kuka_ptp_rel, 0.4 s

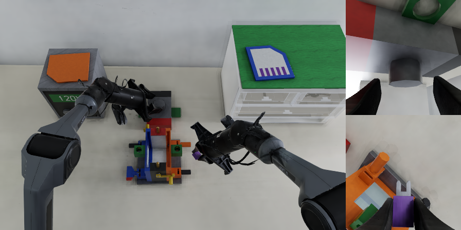R joints 24 104 -62 31 38 48, 326 -72 95, 15 41 -90, -70 -59 -39, 20. L joints -12 136 -102 -54 47 -90, 515 72 73, 28 -64 -71, 91 40 0, 55. Camera 4 4 865, 51 0 -86, 1 -100 0

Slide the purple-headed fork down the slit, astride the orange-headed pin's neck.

R: PTP_REL {A1 -4.98, A2 5.79, A3 -7.10, A4 10.28, A5 7.97, A6 2.57}
R: GRIP(0.0)
L: GRIP(55.4)
